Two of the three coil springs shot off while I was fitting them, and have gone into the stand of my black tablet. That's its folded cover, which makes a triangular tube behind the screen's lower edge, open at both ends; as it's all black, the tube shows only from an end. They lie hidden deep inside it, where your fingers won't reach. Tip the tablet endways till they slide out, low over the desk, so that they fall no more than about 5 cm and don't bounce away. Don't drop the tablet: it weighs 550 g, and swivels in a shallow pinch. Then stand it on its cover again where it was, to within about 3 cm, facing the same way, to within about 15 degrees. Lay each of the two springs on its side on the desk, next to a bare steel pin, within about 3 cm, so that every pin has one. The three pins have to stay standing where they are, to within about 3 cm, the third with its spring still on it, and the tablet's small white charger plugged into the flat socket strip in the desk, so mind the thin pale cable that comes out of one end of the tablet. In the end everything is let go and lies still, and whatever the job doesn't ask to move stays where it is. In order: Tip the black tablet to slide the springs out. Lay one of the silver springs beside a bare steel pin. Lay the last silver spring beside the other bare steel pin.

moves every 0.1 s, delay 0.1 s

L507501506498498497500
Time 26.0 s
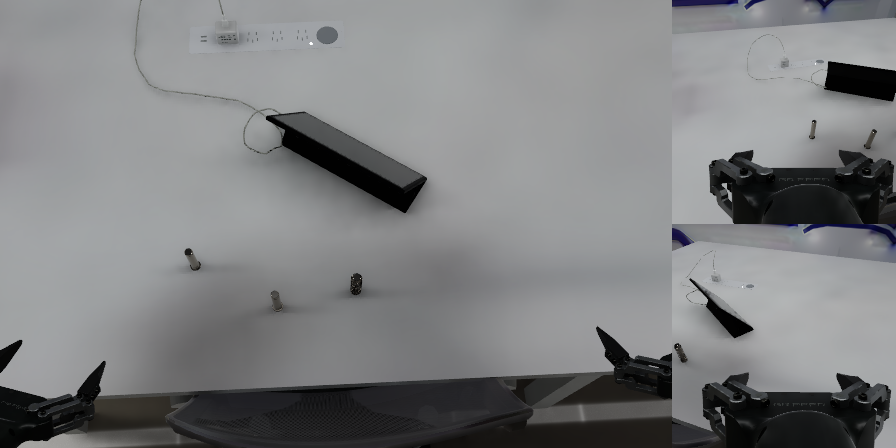C567 R586703307474559576594498534103e589665161 L420705297520558579597500476102e422657150

L513502513497496495500
L529500526495493491492e463509524
L539501535492489487492e427496541
L548504537489490485488
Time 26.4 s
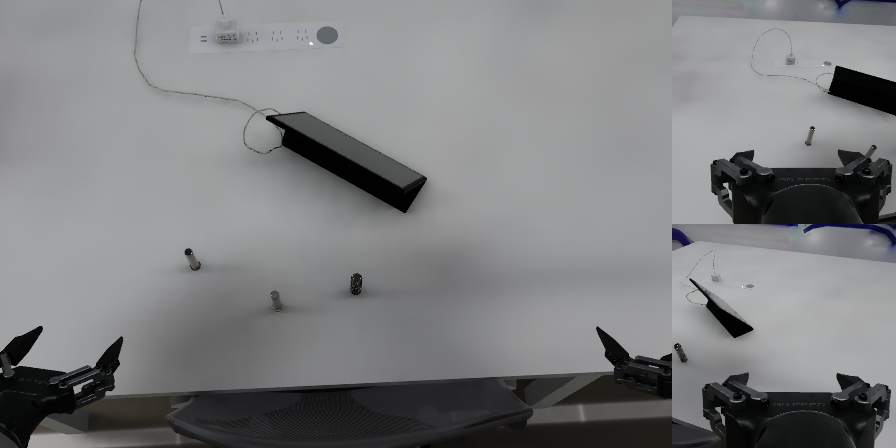C567 R586703307474559576594498534103e589665161 L426706305518561577598488487098e414661158

L550507539488489484492e435519579
L551507542487488484490e465542588
L550508543487487483493e492555591
L549505545488487483490e510554588
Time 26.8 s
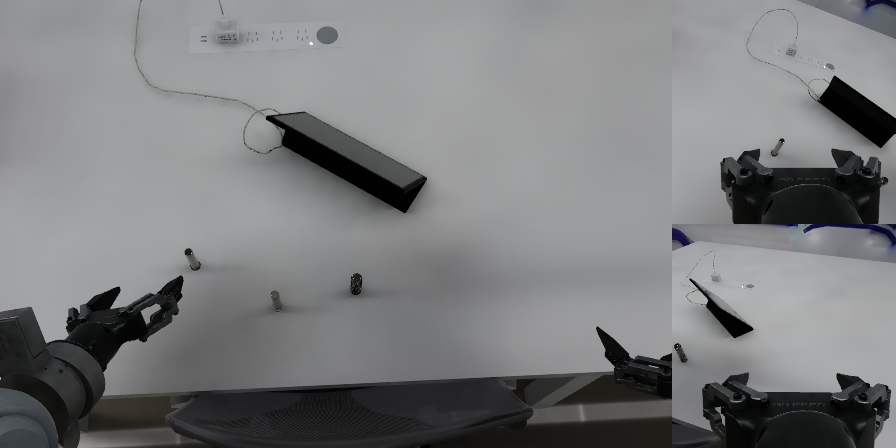C567 R586703307474559576594498534103e589665161 L445708320520568570593465508085e395670185

L545504543490488485492
L543505542490487485489
L545506542489487484493e529525570
L544506543489487484490e526514566
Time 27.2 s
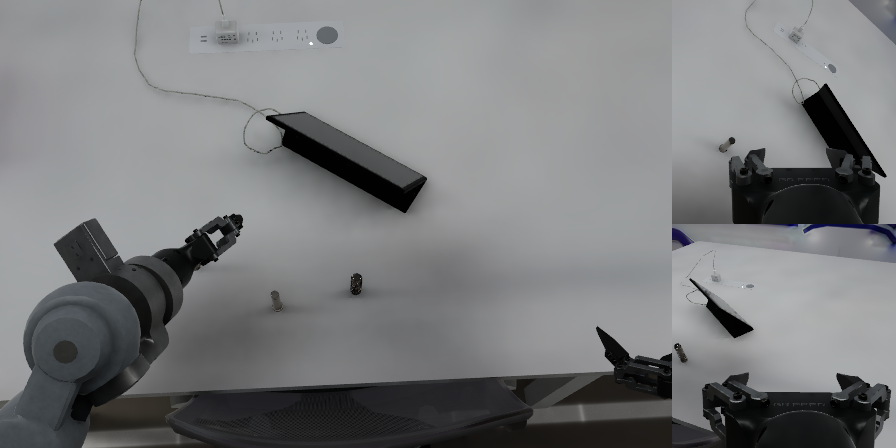C567 R586703307474559576594498534103e589665161 L465709337524574563578447532073e406689217

L540507542489487485493
L541508539489488485490
L539508538490488486493
L532507531491490488492e523498537
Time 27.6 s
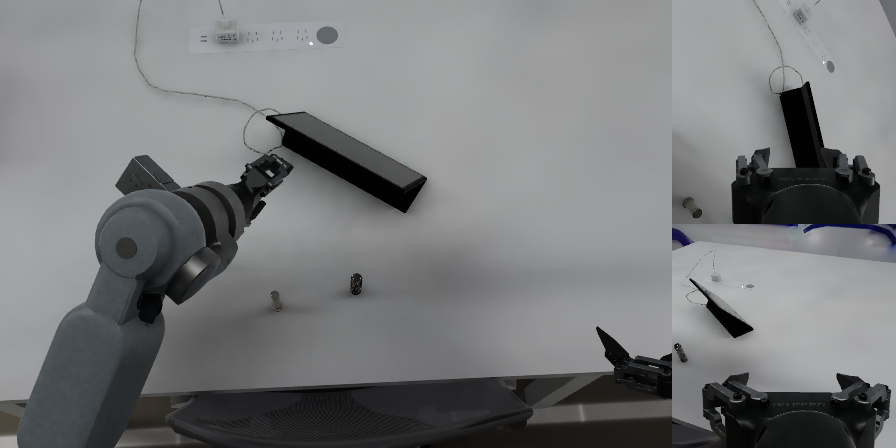C567 R586703307474559576594498534103e589665161 L483710354530576557557438554062e420694240

L526507525492492491495e508493531
L514505519495494495500
L512504511497497496500
L505502505499499498500e494495507
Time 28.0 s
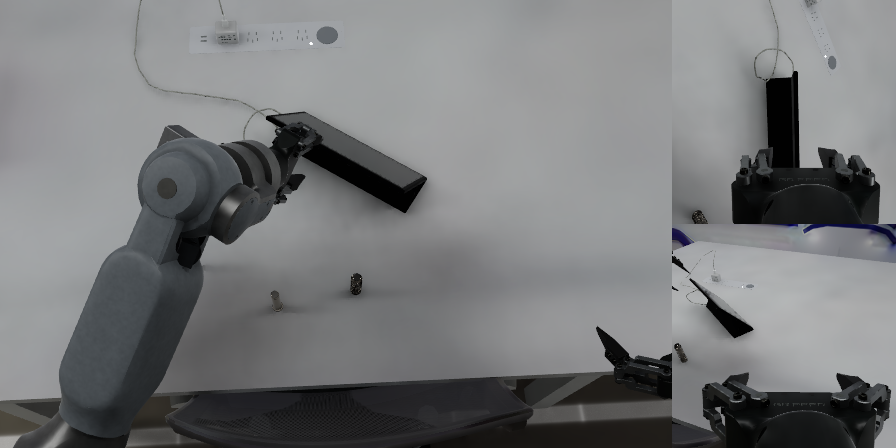C567 R586703307474559576594498534103e589665161 L493712363534577554543437564056e426693252

L502500502e490495505
L498500501
hold
hold
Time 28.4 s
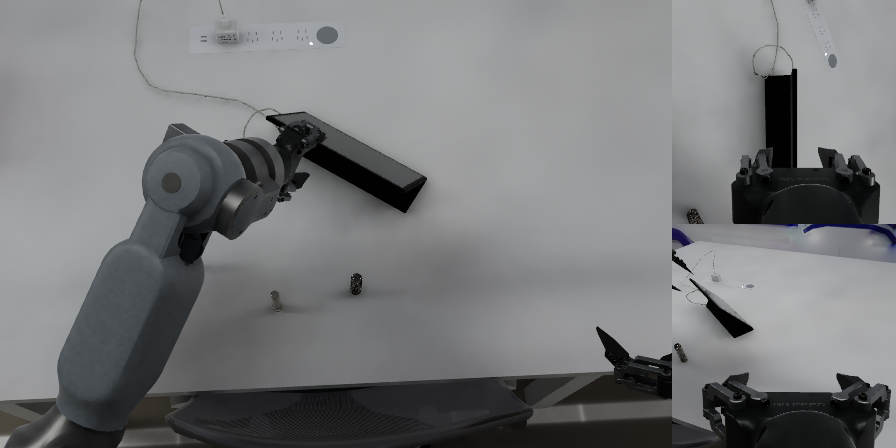C567 R586703307474559576594498534103e589665161 L494712364534577553542437565056e425692253

hold
L502505504
L504510507
L509521514499500500490e498495509
L513529520499500500490e500494513
L511534521499499501487
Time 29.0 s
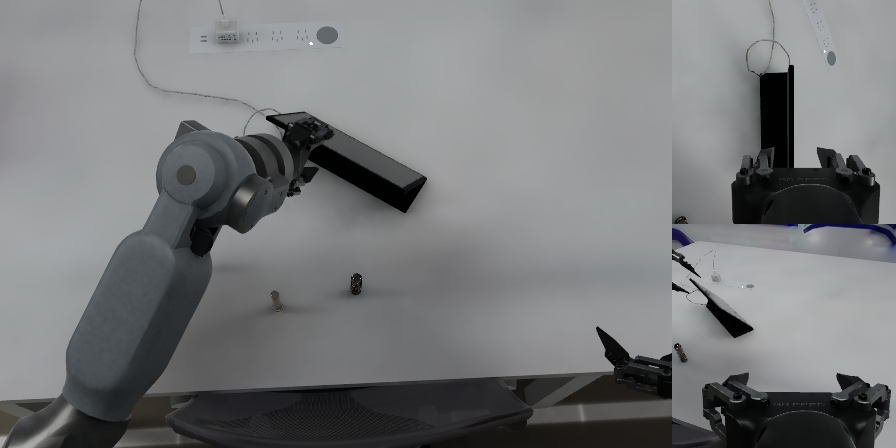C567 R586703307474559576594498534103e589665161 L497717369535577554541436564051e425691256

L512535520499499501492
L511528516499500500491
L507523513499500500495e503495510
L504516509499500501495e498494509
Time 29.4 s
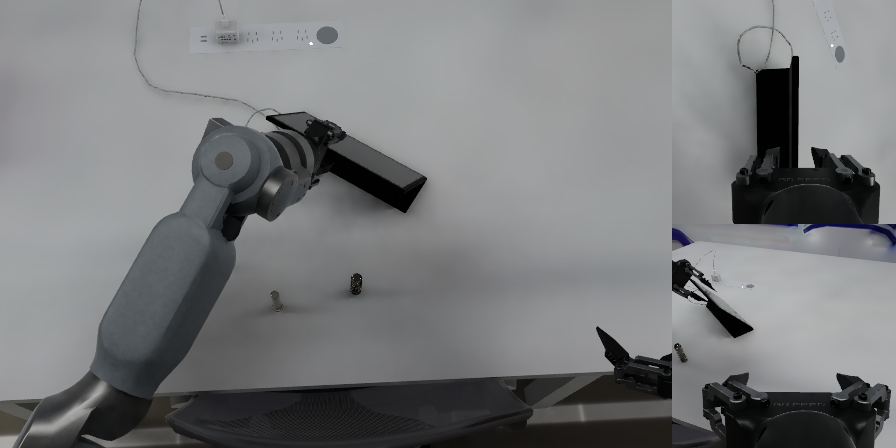C567 R586703307474559576594498534103e589665161 L502728376535577554541436565038e429691260

L502511505
L501505503500500500463
L501502501500500500464
L500501500500500500477
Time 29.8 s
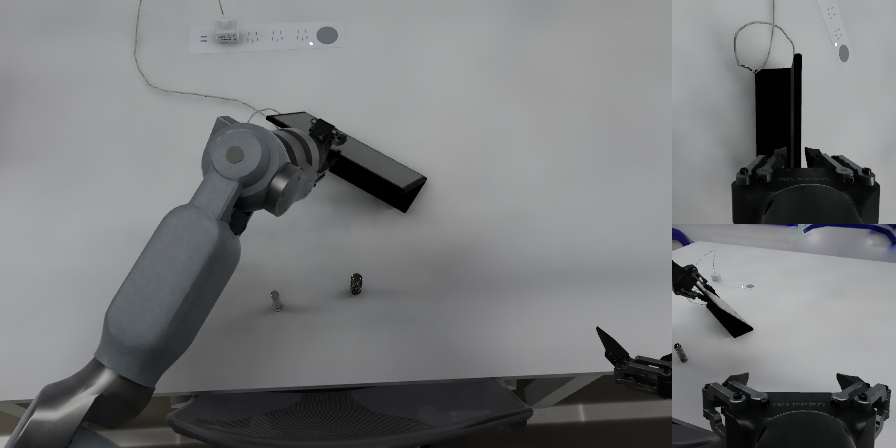C567 R586703307474559576594498534103e589665161 L502732379534577553542437565015e429689262

L501500500500500500493
L501500500500500500493
L501500500500500500493
L502495499
L503490498501500501493
L514480492504500505493
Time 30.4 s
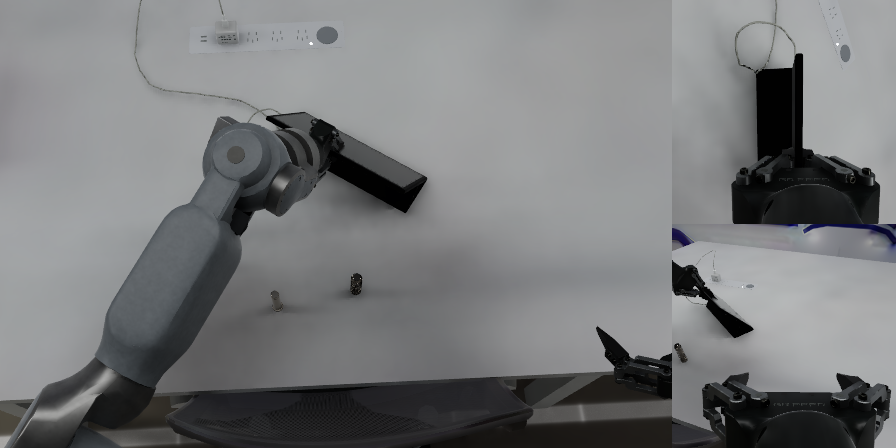C567 R586703307474559576594498534103e589665161 L502732378533578553542437566007e429689262

L525472487506501507493e501496508
L541473479508502508493e506496509
L544475477510502510493
L539479480509502511493
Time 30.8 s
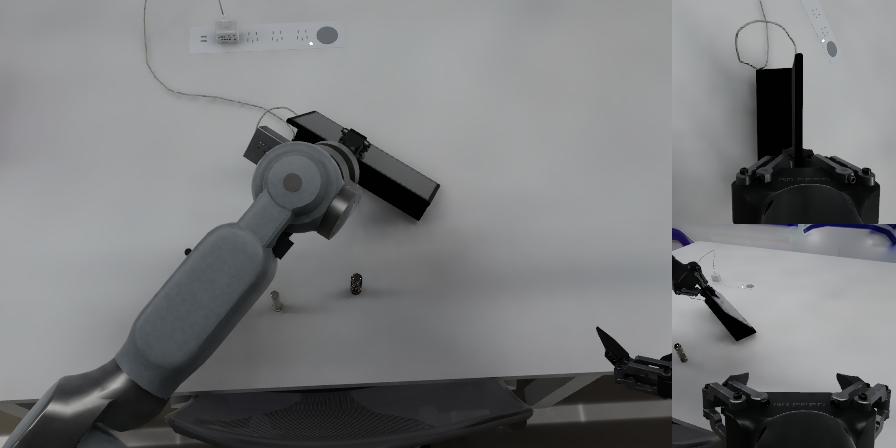C567 R586703307474559576594498534103e589665161 L511726372522578559550439562007e431688264

L530478487509502511493
L512479499509501509493e501488519
L504482502508501507493e494486520
L493485508506500505493
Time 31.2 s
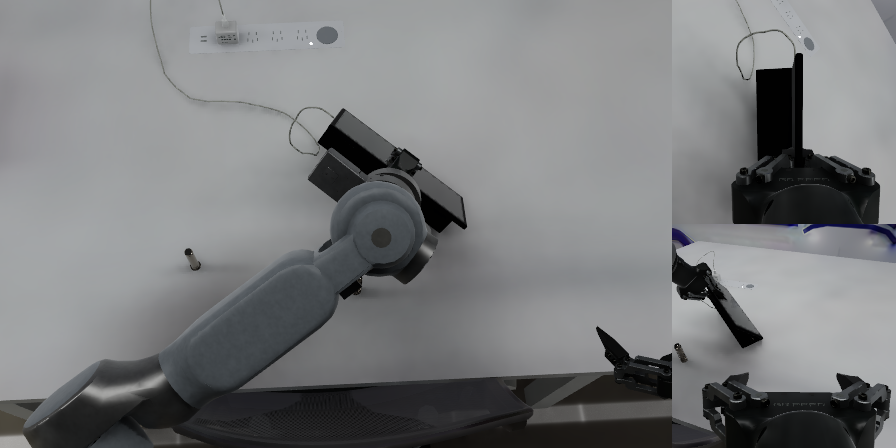C567 R586703307474559576594498534103e589665161 L520722366512574566560442555007e435687269

L493487508503500502493
L492488509502500501493
L492488510503501501493e488489511
L493489509e487488511
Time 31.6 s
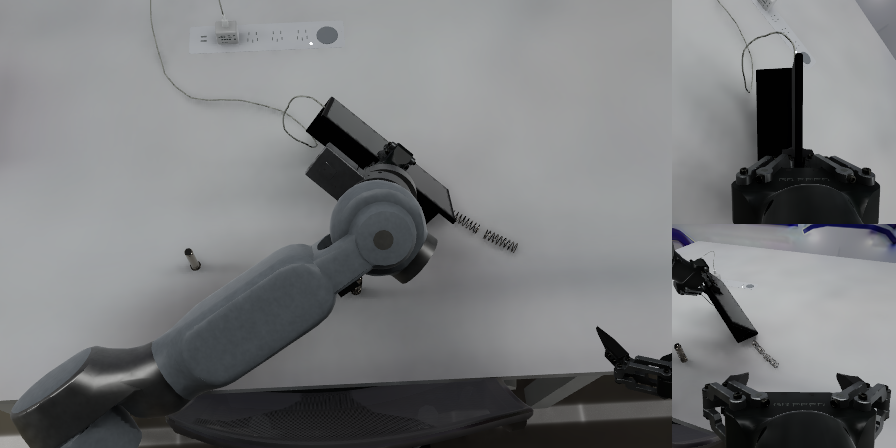C567 R586703307474559576594498534103e589665161 L516720369508573568563443554007e433684272

L494489508
L499490505
L500490504502500500493
L501491504e497493507
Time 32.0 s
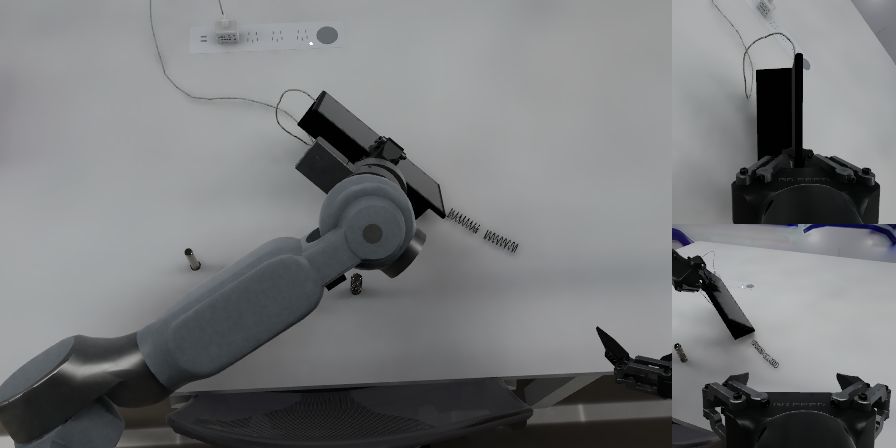C567 R586703307474559576594498534103e589665161 L514719370507573568563444553007e429681274

L502491504e497493507
L501492504
L501493503
L502493503
